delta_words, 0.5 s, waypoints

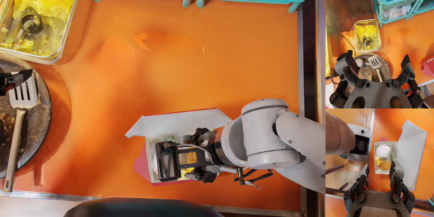R 52 793 82, -47 88 -8, -11 3 99, 59. L -336 743 288, 28 58 76, 93 1 -36, 121. Camera 1021, 0 97 24, 100 0 0

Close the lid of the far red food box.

R left 8 up 36 away 77 tipnear 1 open 1
